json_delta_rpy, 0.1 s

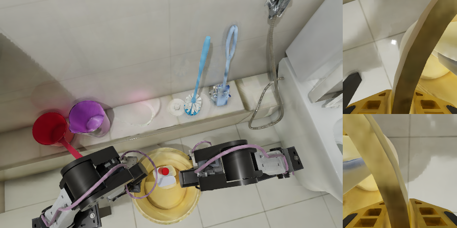R 44 -117 74, 12 11 -99, 0 -99 -11, 17. L 87 140 81, 12 -14 -98, -29 -95 10, 17. Camera 4 2 1078, 30 -8 -95, -26 -97 0

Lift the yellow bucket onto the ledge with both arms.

{"right": {"position": {"x": 2.7, "y": 0.6, "z": 18.3}, "rotation": {"roll": -0.1, "pitch": -0.1, "yaw": 0.4}, "grip": 0.00}, "left": {"position": {"x": 1.0, "y": 2.9, "z": 18.3}, "rotation": {"roll": 0.2, "pitch": -0.2, "yaw": 0.7}, "grip": 0.00}}
